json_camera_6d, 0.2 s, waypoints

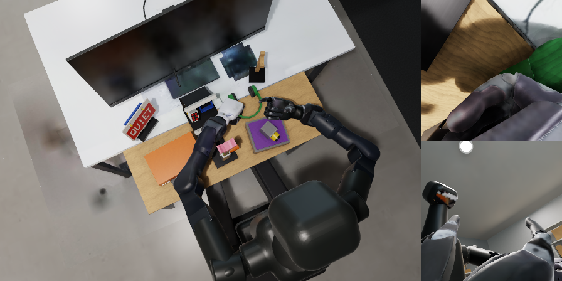R 218 -119 1232, -47 19 -86, -85 -38 38, 83, tips 18 71 174, 19 168 186, 0 92 117, -19 97 120, -36 104 117. L 128 -103 1490, 41 23 88, 37 -93 7, 6, tips -2 102 160, -1 132 172, 10 97 113, 24 100 112, 41 104 109. Camera 1456, 0 -20 -98
{"right": {"position": [0.218, -0.119, 1.232], "rotation": [0.252, -0.906, -0.340, -0.846, -0.377, 0.378], "gripper": 0.083, "thumb": [0.018, 0.071, 0.174], "index": [0.019, 0.168, 0.186], "middle": [0.000, 0.092, 0.117], "ring": [-0.019, 0.097, 0.120], "little": [-0.036, 0.104, 0.117]}, "left": {"position": [0.128, -0.103, 1.490], "rotation": [-0.833, -0.296, 0.468, 0.370, -0.926, 0.072], "gripper": 0.006, "thumb": [-0.002, 0.102, 0.160], "index": [-0.001, 0.132, 0.172], "middle": [0.010, 0.097, 0.113], "ring": [0.024, 0.100, 0.112], "little": [0.041, 0.104, 0.109]}}

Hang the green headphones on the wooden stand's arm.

{"right": {"position": [0.218, -0.119, 1.232], "rotation": [0.252, -0.906, -0.341, -0.846, -0.377, 0.377], "gripper": 0.089, "thumb": [0.018, 0.071, 0.174], "index": [0.019, 0.167, 0.186], "middle": [0.000, 0.092, 0.117], "ring": [-0.019, 0.097, 0.120], "little": [-0.036, 0.104, 0.117]}, "left": {"position": [0.128, -0.104, 1.489], "rotation": [-0.836, -0.297, 0.462, 0.370, -0.926, 0.076], "gripper": 0.000, "thumb": [-0.002, 0.101, 0.161], "index": [-0.002, 0.133, 0.172], "middle": [0.010, 0.097, 0.113], "ring": [0.024, 0.100, 0.112], "little": [0.041, 0.104, 0.109]}}
